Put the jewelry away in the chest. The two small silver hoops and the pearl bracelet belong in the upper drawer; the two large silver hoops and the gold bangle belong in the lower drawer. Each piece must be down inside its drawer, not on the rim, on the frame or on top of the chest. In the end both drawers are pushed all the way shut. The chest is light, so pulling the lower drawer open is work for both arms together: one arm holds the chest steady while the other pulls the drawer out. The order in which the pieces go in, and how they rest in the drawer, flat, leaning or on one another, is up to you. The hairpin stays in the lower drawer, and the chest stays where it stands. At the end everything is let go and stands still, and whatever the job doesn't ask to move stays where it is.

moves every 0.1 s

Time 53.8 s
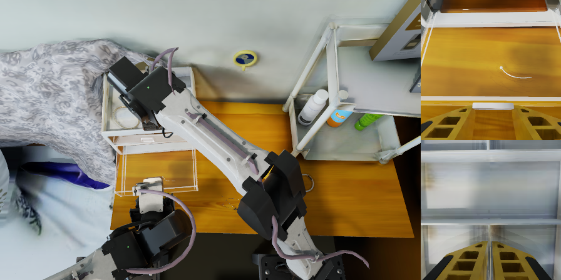C569 R473657324499595532600499507002 L464684281494569572600499508033

L499504498
L499503498
L499503498
L499503499
L499503499
L499503499
L499502499
L499502499
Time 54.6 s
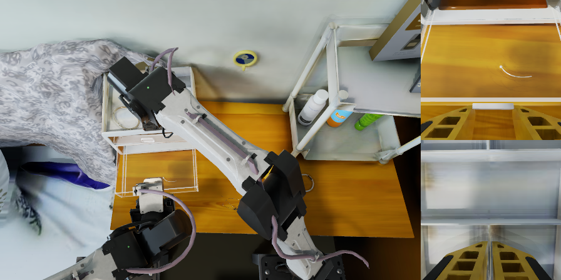C569 R473657324499595532600499507002 L464684281495570572600499508033

L499501499
hold
L498501500
L498500500
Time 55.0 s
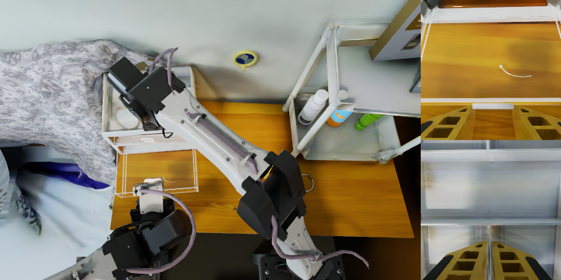C569 R473657324499595532600499507002 L464685280495570571600499508033

L498500500
L498499501
L498499501
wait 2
R500500500500500500514 L499499501501500501514
R500500500500500500514 L499499501501500501514
R499500499499500500509 L500497502502500501509
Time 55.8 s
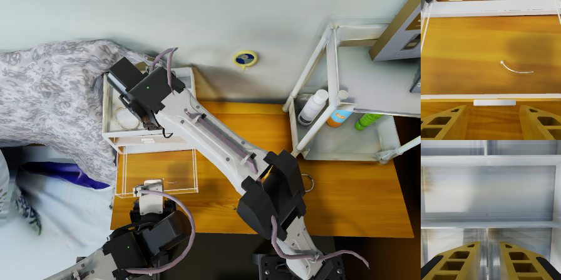C569 R473657324500594533600497507015 L464686279495572569600500507045

R498500498 L501494504503499500500
R498500498 L500494504503499500500
R498500498 L500494504503499500500
R497500498 L500494504503499500500
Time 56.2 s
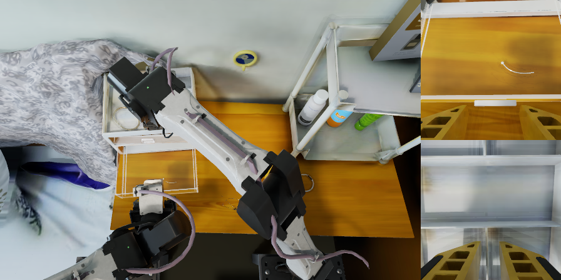C569 R473657324500594533600497506015 L464686279495572570600500507046

R497500498 L501495504
R498495499500499502500 L502496498
R498491499501499503500 L503496492
R499481499503499505500 L504488491500503500500
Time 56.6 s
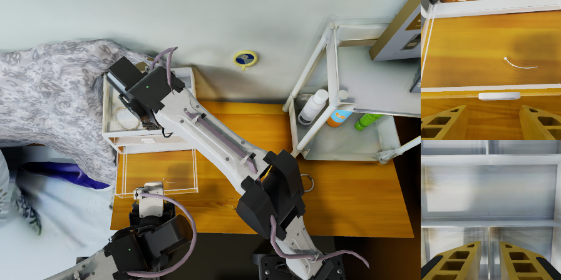C569 R473657324500595533600498507015 L462686277492571570600505505046

R499472500505500507500 L504479494499504500500
R510463502506495508500 L507464500497509500500
R522454503507491508500 L509455503495515501500
R536452503507487507500 L509458505494518503495
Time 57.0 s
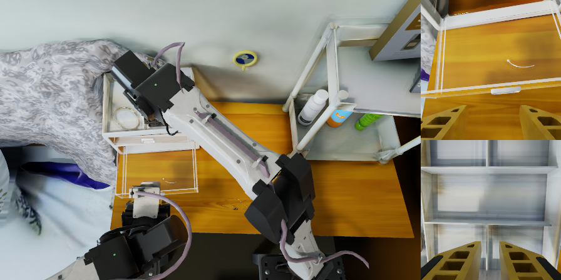C569 R475651325493593536599504510015 L461676276495573568600509498045

R543458505507484505500 L507464504493519504495
R544467503505481502500 L506470503492519506500
R529480498503484500500 L507479501494515503500
R528483497503482500500 L506478505494516503500
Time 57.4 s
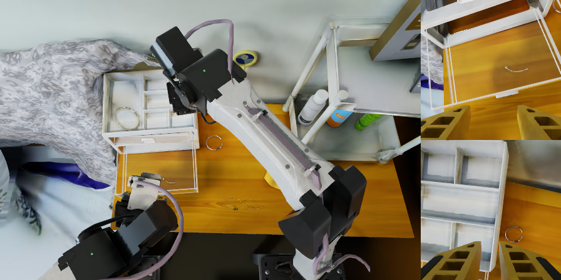C569 R488642329486591539598506521015 L460668278498577564597516484041

R532484498504481501500 L502476508493516504500
R537482498504480502500 L502472511494517504500
R535485498506479504506 L500472518493520504494
R526493495507477505506 L496475525492522506494
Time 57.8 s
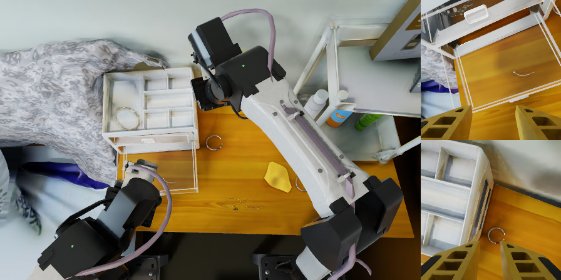C569 R499640331479589540594507534019 L457660283498581559595520475037

R519501491506477504500 L497477526492523506500
R516508490506478504500 L499479529492525505494
R513510490506478505500 L498480532493525504495
R513512489507478505500 L496479536494524503500
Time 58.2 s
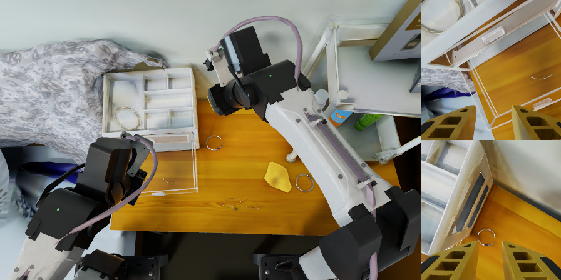C569 R505645331470587540587509548020 L452655291499585552589525461031

R508514489507478506500 L495479536495524503495
R504517487507478506500 L495478537495524503495
R501518487507478506500 L494477538496523503500
R497521486507478506500 L493477540496522503500
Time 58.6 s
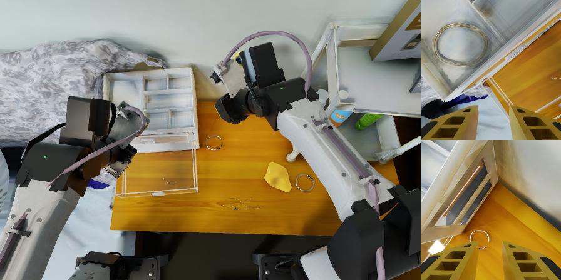C569 R508654331457582538576510564020 L447650305500591542577527442027

R495522487508478507500 L492477539497521503500
R493521486507479506500 L492479537497519502500
R493527486507478507500 L493483537497520503494
R491534487507476507500 L494487537497521503494
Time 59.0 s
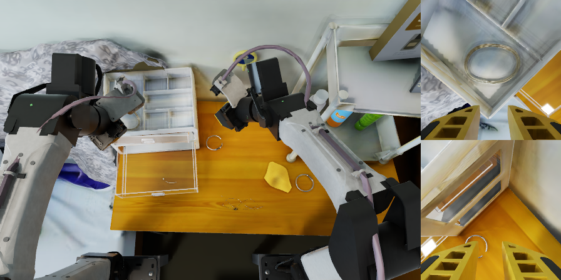C569 R506660331447576537565508576020 L443646315500593536567527430024

R494531486504480505500 L498491528498516502500
R494537484503479505500 L501495523497517502500
R492536486505478507500 L502497521496518503500
R494531486504482506500 L502498520498515502500
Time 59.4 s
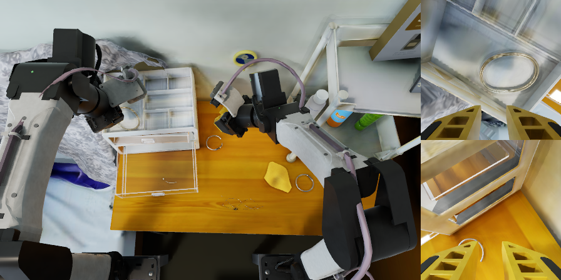C569 R504672331437571531548505587020 L442645323500596529551525418022

R495532483502482505500 L501501519497516503500
R494526486504483505500 L501501518496516504500
R495523488504484505500 L501501519497515504500
R497523486503486505500 L501502517497513504500
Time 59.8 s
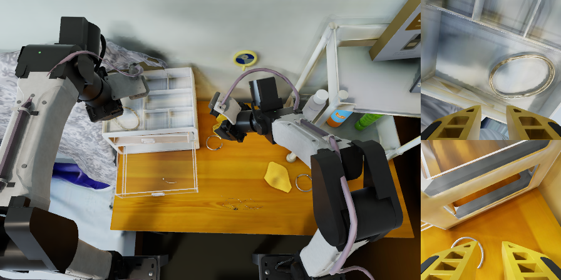C569 R502680330431568524536504593020 L441647328498597523537522410021

R497518487503487505500 L502501515498512503500
R498516487502489504500 L502500515499510502500
R498514487502490504500 L503500512499509501500
R498511489502491504500 L504500509499506500500
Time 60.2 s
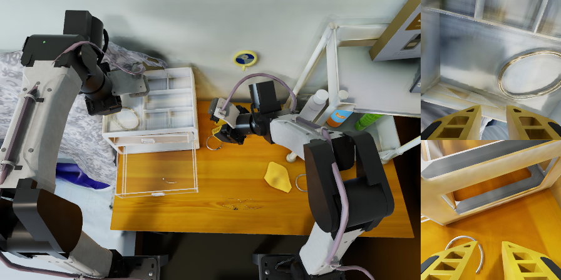C569 R502685329427566520528502596020 L440648331495598521529521407021

R499511489501492504500 L505498507500505498500
R499512489501492504500 L506498506501503498500
R499510490501493504500 L506498505501502497500
R499507490501494503500 L506498505501502497500
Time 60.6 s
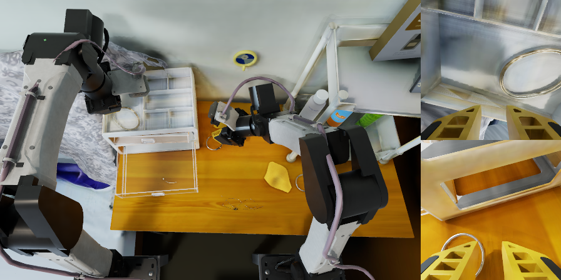C569 R501688328426564517524502597020 L439648331495598520527521406021

R500503491501495503500 L506498505501502497500
R500501492501496503500 L506499504501502497500
R500501492500497503500 L506500502501501497500
R500501492500497502500 L505500501
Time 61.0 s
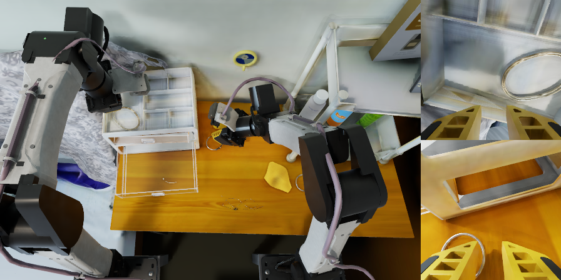C569 R501688328425564516522501598020 L440648332496598521526521406021

R500502492500497502500 L503500501
R501502493
R501502494
R500501497
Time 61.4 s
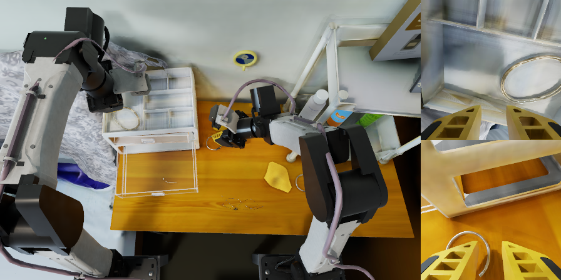C569 R501689326423563515520501598020 L441648332498598521526521406021

R500500498
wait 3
R500503499495504499500 L501510499496503501500
R501506499492507497500 L502517498493506501500
R501508499490509497500 L502522498491508501500
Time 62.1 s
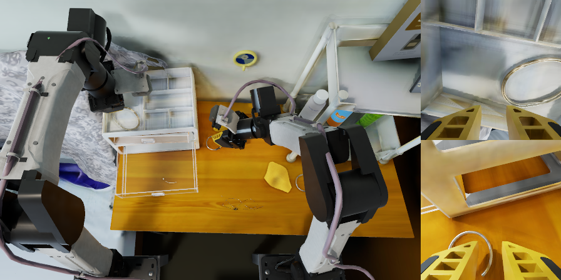C569 R501689326423563515521503598020 L441649333498598520525520405021

R502511499491508496500 L502521497491508501500
R502513499493506497500 L501517496493507501500
R501513499494504497500 L502513497494506500500
R500512499496503497500 L501512496494506500500
